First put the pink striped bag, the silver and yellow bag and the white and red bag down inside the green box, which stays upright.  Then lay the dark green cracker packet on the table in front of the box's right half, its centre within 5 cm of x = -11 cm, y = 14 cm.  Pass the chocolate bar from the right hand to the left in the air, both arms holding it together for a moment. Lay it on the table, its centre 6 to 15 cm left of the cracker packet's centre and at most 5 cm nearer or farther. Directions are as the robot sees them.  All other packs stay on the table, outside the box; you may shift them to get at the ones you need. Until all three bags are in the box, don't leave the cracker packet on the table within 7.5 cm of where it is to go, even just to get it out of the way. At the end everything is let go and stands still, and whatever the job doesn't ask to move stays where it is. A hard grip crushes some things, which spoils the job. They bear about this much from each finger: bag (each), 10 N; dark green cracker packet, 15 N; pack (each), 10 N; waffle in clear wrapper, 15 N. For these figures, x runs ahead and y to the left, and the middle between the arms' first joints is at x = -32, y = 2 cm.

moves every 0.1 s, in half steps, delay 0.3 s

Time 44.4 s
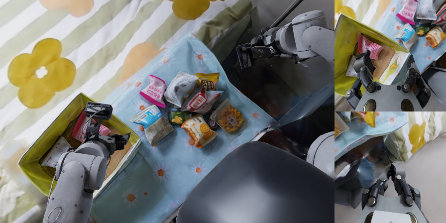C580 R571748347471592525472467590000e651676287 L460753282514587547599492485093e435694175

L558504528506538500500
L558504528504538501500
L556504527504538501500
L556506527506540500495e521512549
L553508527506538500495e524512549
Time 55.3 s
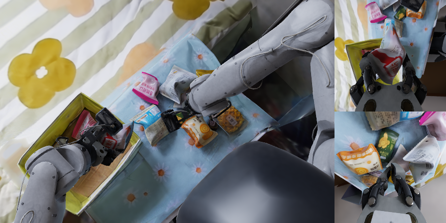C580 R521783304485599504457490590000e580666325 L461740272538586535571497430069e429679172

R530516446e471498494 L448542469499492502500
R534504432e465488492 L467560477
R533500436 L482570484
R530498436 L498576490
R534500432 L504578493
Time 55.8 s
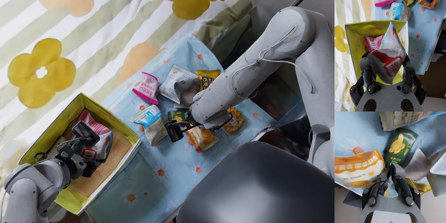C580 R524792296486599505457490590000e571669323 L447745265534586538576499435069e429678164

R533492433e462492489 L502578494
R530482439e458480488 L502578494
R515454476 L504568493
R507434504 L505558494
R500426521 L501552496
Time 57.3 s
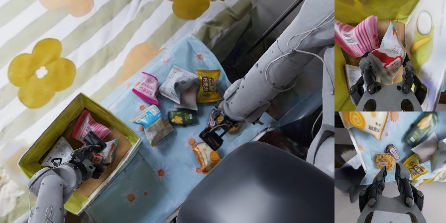C580 R547771295490599495427496568025e580638320 L446782264534586537576498435069e434692170

R523484541500488500506
R521486537501490498510
R527486533498482499509
R528486542501484498505
R516490527501492498500
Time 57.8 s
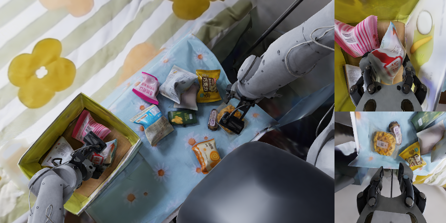C580 R557766306493599492414498551041e589630317 L445782264534586537576498435069e433691170

R513492522501492498508
R514492520500490500508 Le495488506
R515492523500492500505 Le495488506
R512494520501494498500
R510494516501496498500
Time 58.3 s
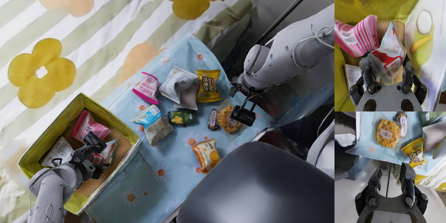C580 R562764312495599491409500541051e591627315 L445782264534586537576498435069e433691170

R508494515500494500500e513498498
R510494516500494500500e515498497
R508494515500496500500
R505496510
R502498507
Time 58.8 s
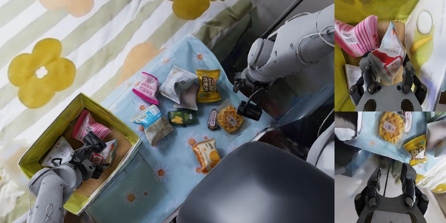C580 R565762316497599490406501534055e592626314 L445782264534586537576498435069e433690171

R502500504
R502500504
hold
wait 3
L500500500500500500516
L500500500500500500516
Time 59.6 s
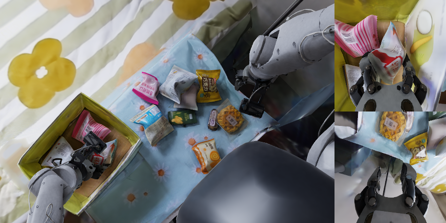C580 R566762317497599490405501532055e594625314 L445782264534586537576498435069e432689171

L500500500500500500511
hold
hold
hold
hold
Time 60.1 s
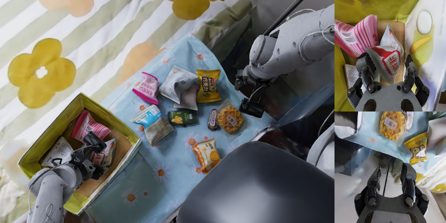C580 R566762317497599490405501533055e594625314 L445782264534586537576498435084e432689171

L500474500
L500448500
L499418504
L499400504
L505392510
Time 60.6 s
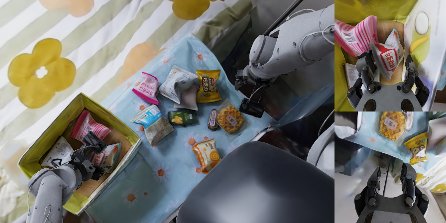C580 R566762317497599490405501533055e594625314 L446781263534586537576497436084e432689170

L512394513
L533426523500512506500
L546454529498524512500
L564482533497528510495
L567494536497526510495
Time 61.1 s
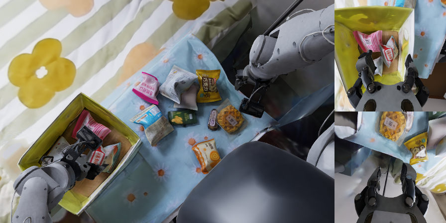C580 R566762317497599490405501533055e594625314 L447758264534587536577497436084e429679165

L565504534494526510494
L565504534497526510500
L562504535497524510495
L562506532495524509500
L565504534495526509494
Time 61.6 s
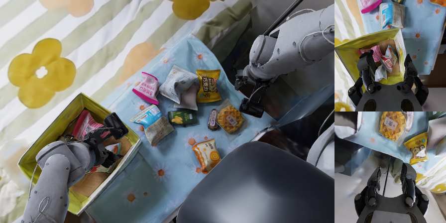C580 R566762317497599490405501533055e594625314 L462753272532591526560501420079e429679180

L562504535495524512500
L562506535495524512495
L564510533497526510500
L562518532494528510495
L558522531495528512500
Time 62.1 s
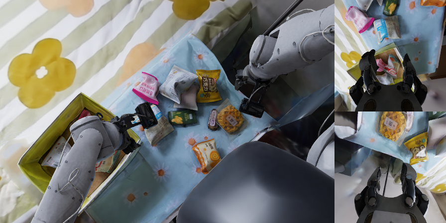C580 R566762317497599490405501533055e594625314 L477754280528595515542502409071e434681197

L555528531497520510500
L555532528498514506500e543498560
L553542524497510503500e544500553
L545546525498508506500
L542550522499508504500
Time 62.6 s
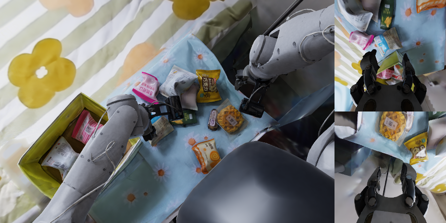C580 R566762317497599490405501533055e594625314 L492760288523597507523502403066e443682214

L545556518497508503500
L529536506
L525532505497504500500e527498523
L523534509e529496525
L521536510499506504500
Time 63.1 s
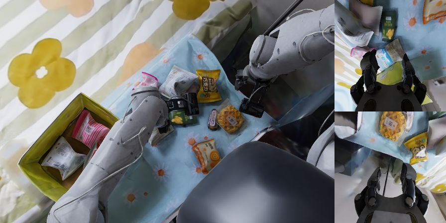C580 R566762317497599490405501533055e594625314 L502771294519598504517501401066e454685224

L513520506
L514518502
L515518504
L517520501500504500500e521492518
L514518502e519486518
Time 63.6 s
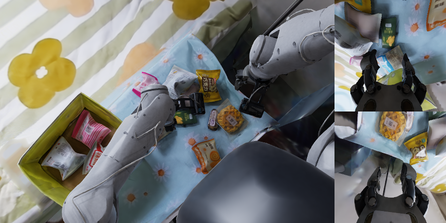C580 R566762317497599490405501533055e594625314 L506777296519598503514500401066e461686229

L505512504
L506512505
L512512505499502502500
L512514502
L510508501
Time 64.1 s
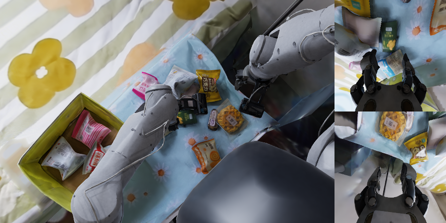C580 R566762317497599490405501533055e594625314 L509781297519598503513501401066e464685231

L505504497e506494505
L505502497e503492505
hold
hold
hold
